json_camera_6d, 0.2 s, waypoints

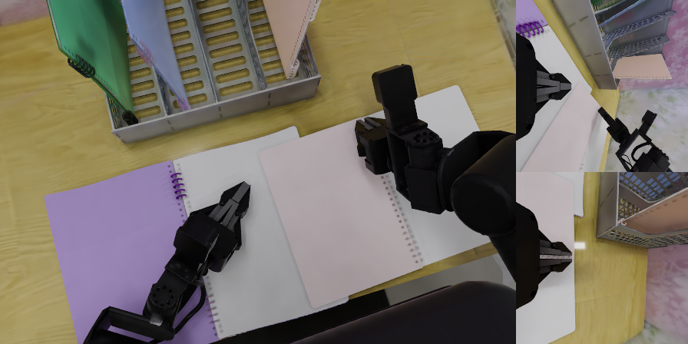R 176 -71 848, -18 -34 92, 95 -32 7, 7. L -26 34 814, 49 -69 53, 85 52 -11, 0. Camera 839, 0 -21 -98
{"right": {"position": [0.176, -0.071, 0.848], "rotation": [-0.267, -0.886, -0.379, 0.946, -0.316, 0.073], "gripper": 0.007}, "left": {"position": [-0.026, 0.034, 0.814], "rotation": [0.201, -0.504, -0.840, 0.850, 0.516, -0.106], "gripper": 0.000}}

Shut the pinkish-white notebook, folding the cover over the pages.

{"right": {"position": [0.179, -0.067, 0.852], "rotation": [-0.273, -0.889, -0.366, 0.946, -0.317, 0.065], "gripper": 0.000}, "left": {"position": [-0.027, 0.035, 0.814], "rotation": [0.197, -0.505, -0.840, 0.856, 0.507, -0.104], "gripper": 0.000}}
